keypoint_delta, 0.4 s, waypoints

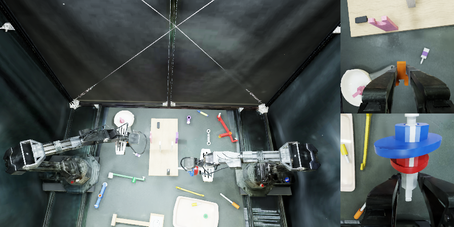R 184 1125 228, -17 99 -1, 1 1 100, 22. L -174 1118 374, 44 88 18, -4 22 -97, 13. Camera 1249, 2 90 43, 100 -2 0

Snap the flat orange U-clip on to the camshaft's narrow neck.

R500499501499500521499500477 L593486454587428505583435481
